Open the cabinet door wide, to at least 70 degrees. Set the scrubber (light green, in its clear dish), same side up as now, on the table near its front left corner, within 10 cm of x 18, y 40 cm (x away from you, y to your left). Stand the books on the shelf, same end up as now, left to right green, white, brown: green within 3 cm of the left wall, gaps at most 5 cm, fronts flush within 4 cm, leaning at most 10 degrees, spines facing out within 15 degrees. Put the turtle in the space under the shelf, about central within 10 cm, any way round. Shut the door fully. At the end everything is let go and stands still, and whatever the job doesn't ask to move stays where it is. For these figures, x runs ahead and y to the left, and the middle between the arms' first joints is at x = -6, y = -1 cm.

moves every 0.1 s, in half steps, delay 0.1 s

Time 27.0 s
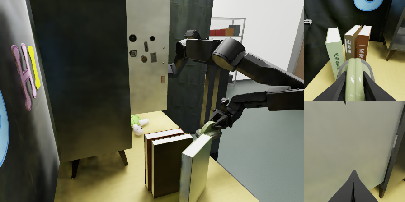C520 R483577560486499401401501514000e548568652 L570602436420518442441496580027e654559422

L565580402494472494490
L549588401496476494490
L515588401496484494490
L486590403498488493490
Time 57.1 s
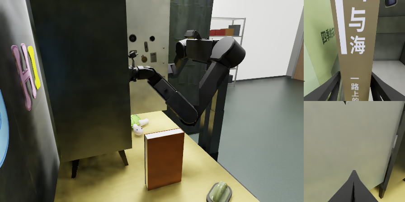C520 R483577560486499401401501514000e548568652 L455546469406500465465500594047e547592450

L594490534
L608502531
L616512525
L628536517501502503507
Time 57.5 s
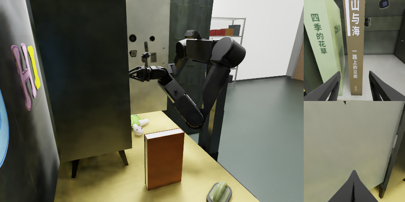C520 R483577560486499401401501514000e548568652 L473548475407500464464501593047e557599452

L632544512501502503507
L628558498502502501509
L624564486502502501506
L615572470500502500507
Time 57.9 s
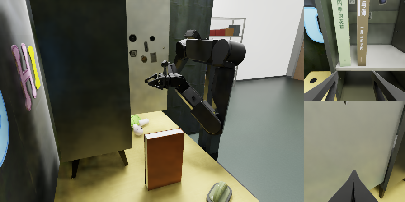C520 R483577560486499401401501514000e548568652 L497559476407499464464500593056e581606451

L608578461501502498505e639468416
L594586451499502496506e615444399
L587588449497504497500
L581590442495504496505
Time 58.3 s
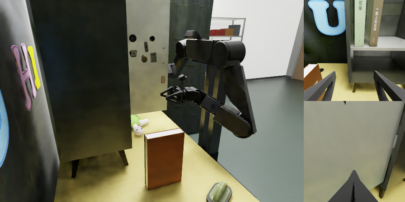C520 R483577560486499401401501514000e548568652 L517576467407498464464498593063e607599436

L575596440496504494500
L567592433495502496500
L562596429495502496500
L555596414492498497500
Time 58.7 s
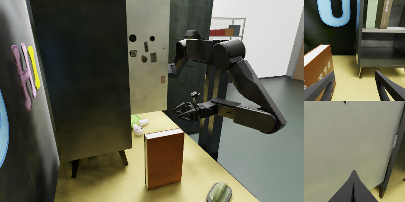C520 R483577560486499401401501514000e548568652 L532595456405499468468496595066e622584420

L549600405491496497500
L542600407491496497500
L539600410491496495500
L531584422491496495505
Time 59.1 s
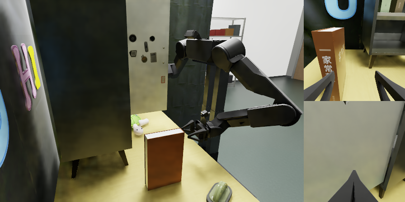C520 R483577560486499401401501514000e548568652 L541614442405499468469496595066e633574416

L525570432492496493505
L517548449495498496500
L513538458
L506520470
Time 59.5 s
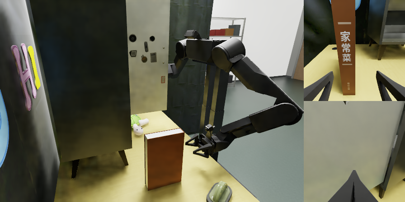C520 R483577560486499401401501514000e548568652 L545627432405500468468499595070e634573416

L501506481
L495494490
L495494492
L495494492
L495494492
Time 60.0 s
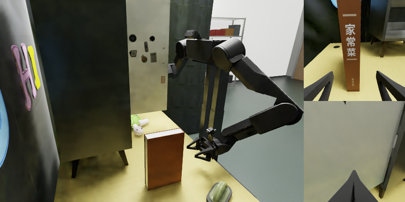C520 R483577560486499401401501514000e548568652 L546629430405501468468500595070e634573416

L498496495
L497496497
L499496497
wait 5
L476500489
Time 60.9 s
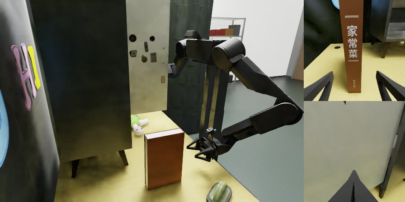C520 R483577560486499401401501514000e548568652 L546629429406500467467500594070e634573416

L452500480
L426496469
L419498466
L434502472
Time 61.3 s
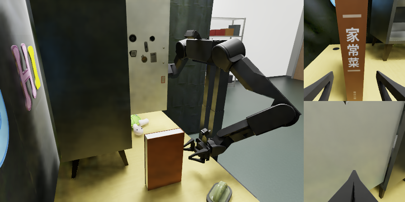C520 R483577560486499401401501514000e548568652 L536628425405501468468501595070e630574414

L447502483
L464506489
L469506493
L481506499
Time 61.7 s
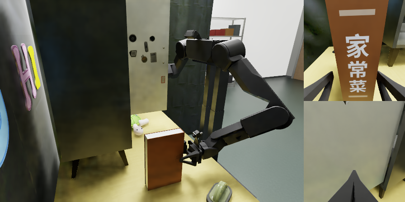C520 R483577560486499401401501514000e548568652 L527628420405500467467501595070e624576414

L490504503
L495506507502498501460
L495506507502498501460
L495506507502500501460
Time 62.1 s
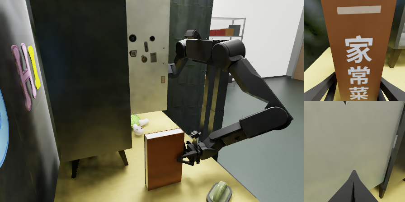C520 R483577560486499401401501514000e548568652 L526628420406500467467501594049e623577414

L496504505500500500460
L497504503500500500460
L497504503500500500460
L499504502
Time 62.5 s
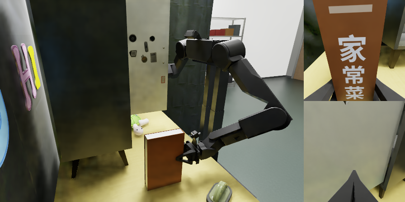C520 R483577560486499401401501514000e548568652 L525628420406500467467500594042e623577414

L501504503
L501504503
L502504501
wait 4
L501480503
L501458503
L494418523
L490386539
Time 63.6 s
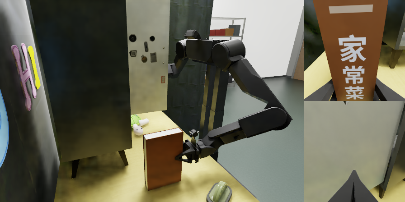C520 R483577560486499401401501514000e548568652 L525626420407503465465502594042e623577414

L476358572503506510490
L472356590505506510490
L469362602507508511490
L464364604507508511490
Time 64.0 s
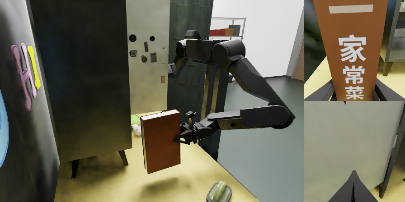C520 R483577560486499401401501514000e548568652 L522607430407505463464505593042e622575412

L463368608509508512490
L465374613509508512490
L467382609507508509490
L465390609509510510490
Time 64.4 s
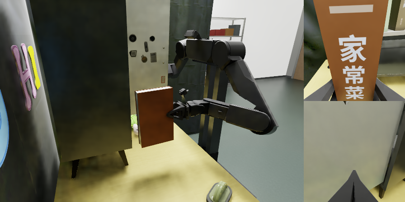C520 R483577560486499401401501514000e548568652 L515585449407504464464506593042e606584416

L466398605507510509490
L468404601507508509490
L466400594507508511490
L465392590505506517490
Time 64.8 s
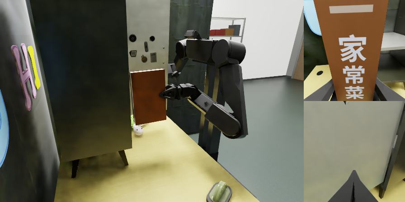C520 R483577560486499401401501514000e548568652 L506567474405504470470505595042e584597433

L470396583505506521490
L471410581506508519490
L476430566500508517490
L480446556498506516490
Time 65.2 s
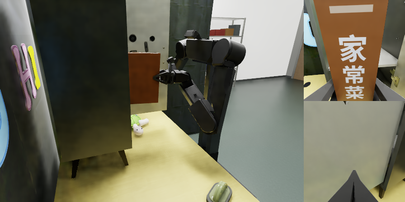C520 R483577560486499401401501514000e548568652 L500551489403495474474501597042e570603451

L488462540495504513490
L490472533498506510490
L497480514500502506490
L502488505
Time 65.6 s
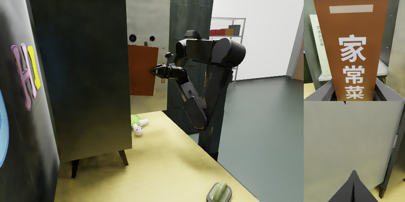C520 R483577560486499401401501514000e548568652 L496545497403489477477501597042e562603458

L506490500
L506492496
L506492496
L506492496
L506494496
L503496497
L503498499
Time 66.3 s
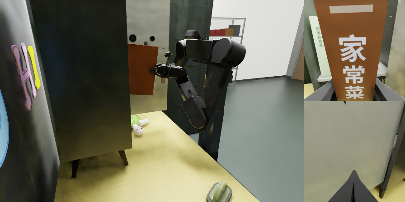C520 R483577560486499401401501514000e548568652 L496545498403488477477500597042e561603459

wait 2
L477498492
L454496485501498498490
L415496476498492493490
L391500467500488489490
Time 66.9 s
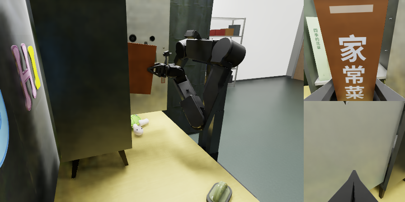C520 R483577560486499401401501514000e548568652 L492543496403488478478500597042e557601457

L383498466499488491490
L386496469503488492490
L388498468503488491490
L385500471503490491490e435450498
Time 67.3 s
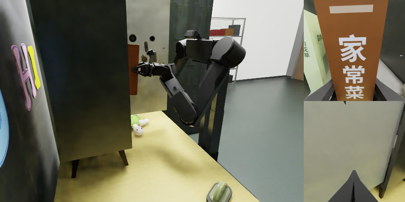C520 R483577560486499401401501514000e548568652 L468543490404495471471500596042e544592455

L394500470501488492490e440448495
L401500468500488489490
L423508478503492491490
L440510483502494494490
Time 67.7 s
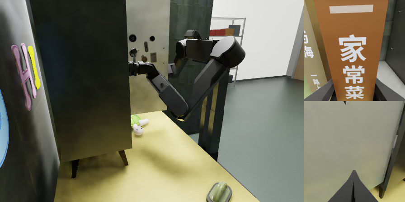C520 R483577560486499401401501514000e548568652 L451542485406498466466501594042e535584454

L465522490504496495490
L481528493e495494496
L490522498e498494495
L493512502
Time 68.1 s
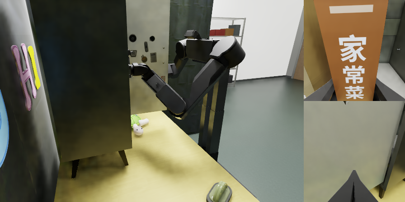C520 R483577560486499401401501514000e548568652 L446545484407500464464499593042e533582455

L495504496
L496504494
L496504494
L496504494
L495502496
L497502497
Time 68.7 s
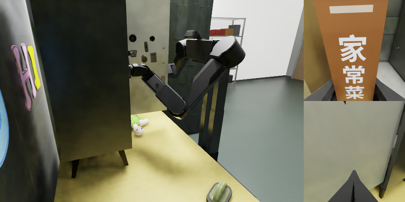C520 R483577560486499401401501514000e548568652 L445545484407500464464500593042e533582455

hold
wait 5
L500502500498500499514
L500502500500500500514
L501502498500500500514
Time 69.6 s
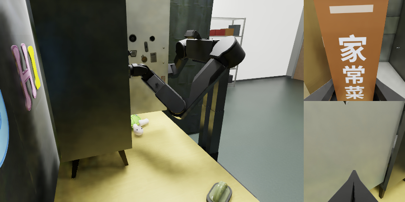C520 R483577560486499401401501514000e548568652 L445545484407500464464500593046e532582455

hold
hold
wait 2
L523502508
L546502519
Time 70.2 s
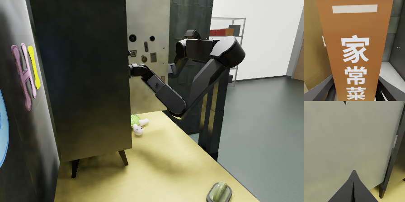C520 R483577560486499401401501514000e548568652 L445546483407501464464500593054e533582455

L566496528
L576502538
L564506534502506501500e520518499
L549510529502508501500e515512493
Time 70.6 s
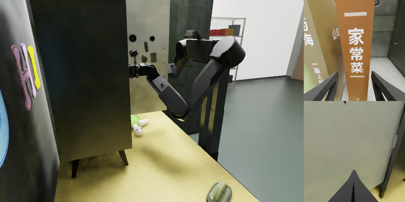C520 R483577560486499401401501514000e548568652 L456546488407502463463501593054e536585455

L549528530500518500509
L557556538504528495509
L563596549505538487516
L564606553502542488512
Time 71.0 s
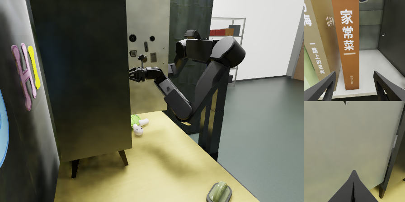C520 R483577560486499401401501514000e548568652 L464555494403505477477501597065e542589451

L556614550500542489514
L546622549502542488509
L534624540500538489512
L529628538498536489508
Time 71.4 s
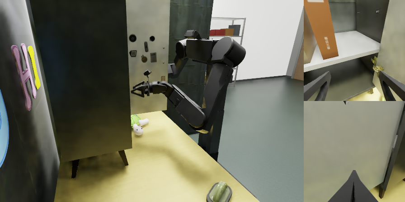C520 R483577560486499401401501514000e548568652 L473578504401512508508500600082e556594441

L520634533496532488509
L515648529493532485506
L515650529491532484507
L513650528491532484505
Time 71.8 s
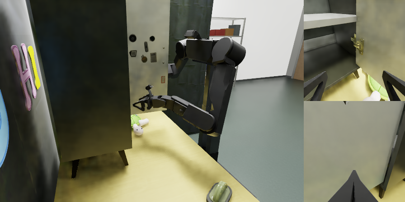C520 R483577560486499401401501514000e548568652 L477601513408517535535500594092e564594436

L513644528491530484500
L511636523490528488500
L506612519491522490500
L497590514490516492500
